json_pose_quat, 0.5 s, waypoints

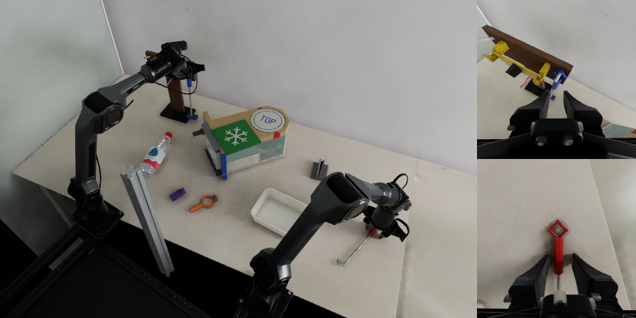R 335 -552 15, 12 -5 -99, -39 -92 0, 40. L 528 240 267, 65 26 -72, 46 -88 10, 25. Camera -352 -370 993, 60 27 -75, 41 -91 0
{"right": {"position": [0.335, -0.552, 0.015], "rotation": [0.011, 0.978, -0.198, 0.065], "gripper": 0.040}, "left": {"position": [0.528, 0.240, 0.267], "rotation": [0.043, -0.895, -0.239, -0.373], "gripper": 0.025}}

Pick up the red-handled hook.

{"right": {"position": [0.336, -0.549, 0.014], "rotation": [0.012, 0.979, -0.194, 0.064], "gripper": 0.000}}
